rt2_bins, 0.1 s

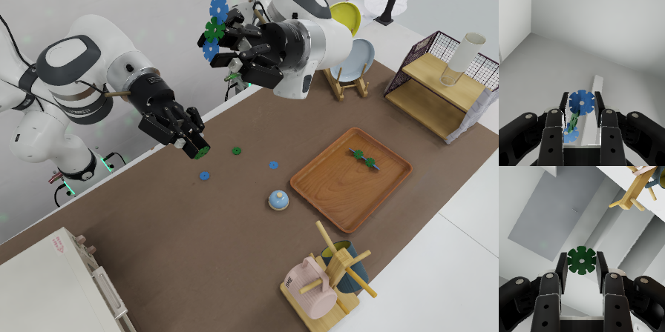R 547 -220 486, 97 4 -25, -17 83 -54, 32. L 564 -172 682, 3 -90 42, 94 -12 -32, 32. Camera 877 -376 957, -42 36 -83, 65 76 -1

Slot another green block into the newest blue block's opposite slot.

0 130 128 142 121 117 129 254 128 128 128 128 128 128 254
